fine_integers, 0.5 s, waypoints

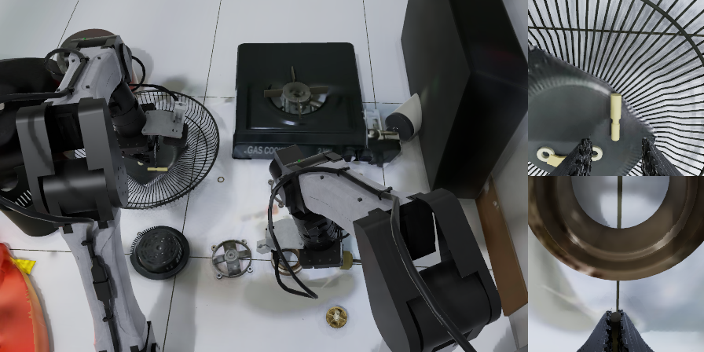R 246 -89 27, 2 -26 -97, 100 7 0, 6. L 401 265 65, 1 -17 -99, -99 -10 0, 33. Camera -96 -17 779, 55 7 -83, 12 -99 0
24576,-8852,2723,20104,21459,-2635,616,40133,26502,6454,22422,-20185,1885,3257

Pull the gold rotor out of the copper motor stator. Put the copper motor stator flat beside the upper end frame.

24735,-8887,2771,20078,21444,-2596,4388,40173,26514,6477,22421,-20303,1944,3209
